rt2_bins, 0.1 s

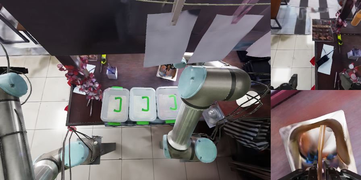R 595 -253 97, -7 4 -100, -54 -84 0, 17. L 366 557 523, 46 -1 -89, 0 -100 1, 88. Camera 47 20 1094, 35 0 -94, -2 -100 0

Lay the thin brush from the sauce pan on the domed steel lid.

0 126 124 129 127 127 126 255 128 128 128 128 128 128 0
